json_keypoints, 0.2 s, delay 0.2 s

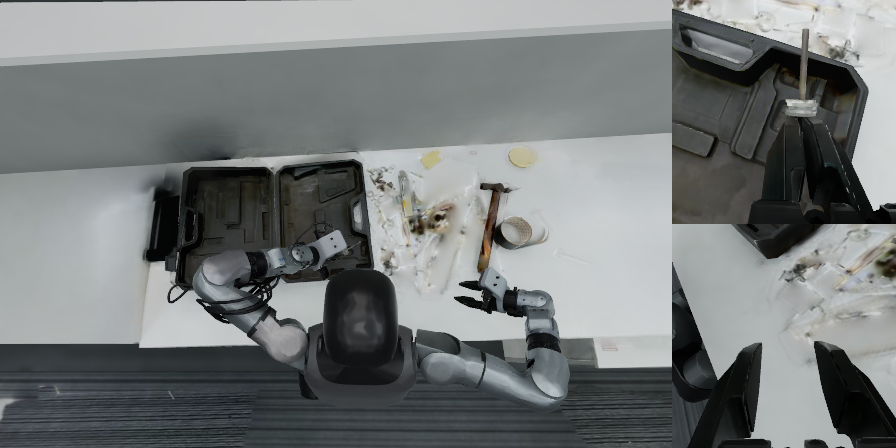R 143 -257 117, 25 76 -60, 85 -47 -24, 35. L 239 47 101, 29 -63 -72, -91 -42 -1, 3. Camera -2 44 1022, 33 2 -94, 3 -100 -1
{"right": {"points": [113.4, -348.3, 189.2, 119.6, -244.1, 123.9, 166.3, -269.7, 110.5]}, "left": {"points": [203.4, 122.2, 187.6, 228.2, 42.3, 100.8, 249.1, 51.9, 101.0]}}

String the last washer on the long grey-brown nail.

{"right": {"points": [113.8, -348.1, 189.3, 120.2, -243.8, 124.2, 167.3, -269.8, 110.8]}, "left": {"points": [223.2, 168.2, 200.2, 252.6, 116.5, 95.4, 267.9, 129.4, 95.3]}}
